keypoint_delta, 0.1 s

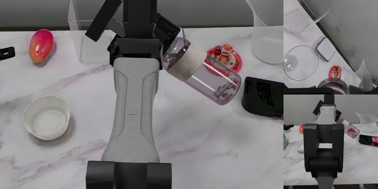R 44 590 553, 7 60 80, 55 -69 47, 66. Camera 813, 0 81 58, 100 0 0

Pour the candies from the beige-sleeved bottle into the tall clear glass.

R496485504535477514482531479
